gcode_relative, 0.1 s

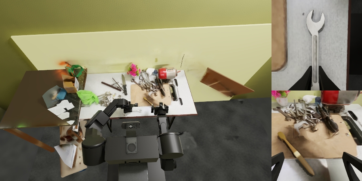R 448 -236 82, 94 -1 -35, -1 -100 0, 100. L 441 16 14, 4 -36 -93, -100 0 -4, 11. Camera -195 -30 1263, 57 0 -82, -4 -100 -2

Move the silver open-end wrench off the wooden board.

T2 G91 G1 X0.1 Y0.2 Z-0.4 A0.0 B0.0 C0.0 S3.7
